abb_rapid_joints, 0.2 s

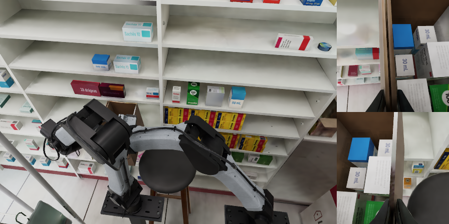R joints 77 134 106 -37 47 63, 241 274 176, 77 11 -63, 8 -99 -8, 7. L joints 64 88 42 -25 49 57, 237 410 173, 77 -14 -62, -9 -99 12, 13. Camera -265 55 886, 68 8 -73, 12 -99 0
T_ROB_R: MoveAbsJ [76.6,134.3,106.1,-37.3,46.6,63.4], vmax, fine, tool0;
T_ROB_R: g_MoveTo 7.5;
T_ROB_L: MoveAbsJ [64.4,88.2,41.7,-24.7,49.2,57.5], vmax, fine, tool0;
T_ROB_L: g_MoveTo 12.8;

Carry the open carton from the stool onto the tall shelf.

T_ROB_R: MoveAbsJ [77.2,134.7,107.6,-37.6,50.4,62.6], vmax, fine, tool0;
T_ROB_R: g_MoveTo 2.3;
T_ROB_L: MoveAbsJ [64.8,88.1,43.1,-23.4,55.2,58.9], vmax, fine, tool0;
T_ROB_L: g_MoveTo 6.4;
